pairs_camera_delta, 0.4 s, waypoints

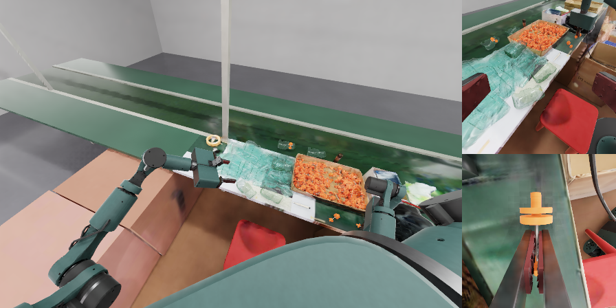R 617 342 730, 10 76 65, -59 57 -57, 2. L -7 67 619, 84 19 51, 25 71 -66, 86. Base. Head -21 47. Camera 769, 3 -69 -73

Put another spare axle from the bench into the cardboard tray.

R: position x=+1 y=-33 z=-29 rotation rx=+0.4 ry=-0.8 rz=-0.7 grip=-2 | L: position x=+0 y=+0 z=+0 rotation rx=+0.0 ry=+0.0 rz=+0.0 | base forward=+0 left=+0 turn_left=+0.0 | head pan=+0.1 tilt=-0.1
